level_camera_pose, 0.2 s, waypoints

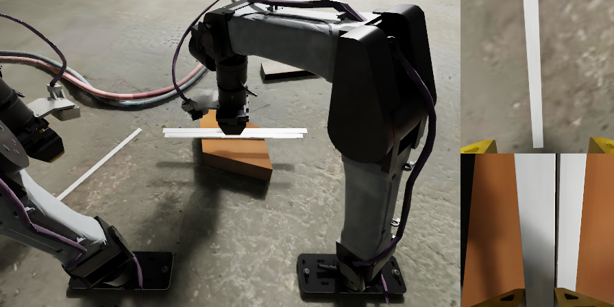R 2 432 377, 1 100 1, 2 -1 100, 13. L -392 412 299, 1 100 -3, 82 -3 -57, 46. Camera 549, -1 82 57, 100 1 0
R500608344501600501502499600013 L402603325501600497582497443046

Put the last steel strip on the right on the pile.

R500615349501600500502500600000 L405620332500600499583499444046
